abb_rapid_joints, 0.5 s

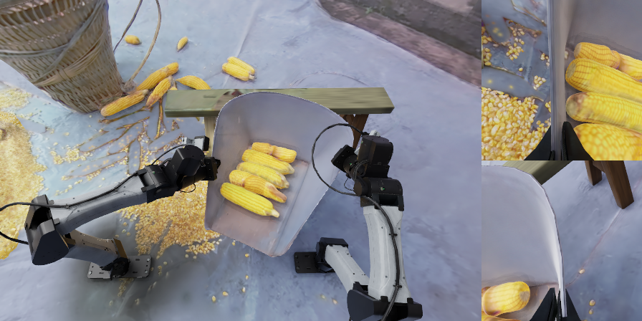R joints -5 47 66 -54 1 30, 251 -375 315, 82 -9 -57, -37 -83 -41, 4. L joints -57 80 66 -20 -15 -45, 264 19 249, 66 -53 -53, -28 -83 48, 5. Camera -198 -28 944, 56 -4 -83, -3 -100 3
T_ROB_R: MoveAbsJ [-4.7,47.4,66.3,-53.5,1.2,30.4], vmax, fine, tool0;
T_ROB_R: g_MoveTo 3.9;
T_ROB_L: MoveAbsJ [-57.1,79.5,65.9,-19.8,-15.3,-44.7], vmax, fine, tool0;
T_ROB_L: g_MoveTo 4.5;

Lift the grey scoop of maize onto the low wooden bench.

T_ROB_R: MoveAbsJ [14.0,63.5,100.8,-61.9,20.1,37.6], vmax, fine, tool0;
T_ROB_R: g_MoveTo 0.0;
T_ROB_L: MoveAbsJ [-47.3,78.3,88.4,-33.3,-10.8,-36.1], vmax, fine, tool0;
T_ROB_L: g_MoveTo 0.0;
